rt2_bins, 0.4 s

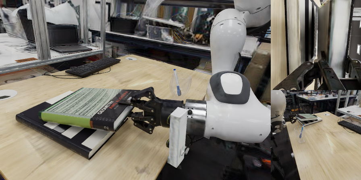R 513 204 98, 98 12 -17, 17 3 99, 32. Camera 332 553 346, 36 -83 -43, -89 -44 11

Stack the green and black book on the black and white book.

0 128 128 128 128 128 128 255
